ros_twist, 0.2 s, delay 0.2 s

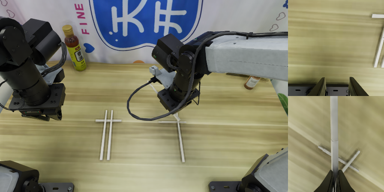R 230 -91 80, 11 9 -99, 57 -82 -1, 6. L 166 227 142, 2 0 -100, 5 -100 0, 27. Camera -82 6 555, 60 -2 -80, -1 -100 2

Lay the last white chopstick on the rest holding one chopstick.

right_twist: {linear: {x: -0.117, y: -0.004, z: -0.100}, angular: {x: -0.13, y: 0.11, z: -0.82}}
right_gripper: {position: 0.000}
left_twist: {linear: {x: -0.002, y: -0.001, z: -0.002}, angular: {x: 0.01, y: -0.02, z: 0.03}}
left_gripper: {position: 0.027}
